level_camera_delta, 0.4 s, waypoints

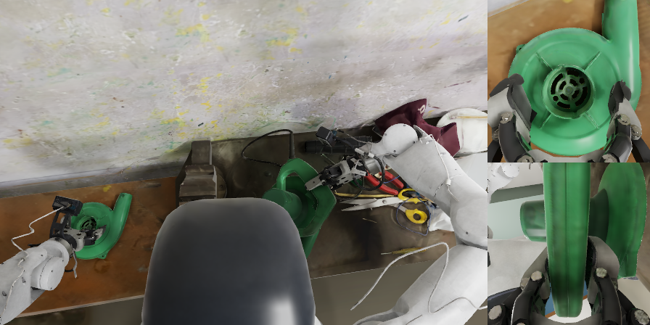R 163 988 342, -86 43 -28, 41 90 13, 32. L -469 1151 286, 11 77 63, 98 3 -20, 90. Camera 1208, -1 92 39, 100 1 0

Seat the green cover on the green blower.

R500498500501500500468 L498500500500500500433
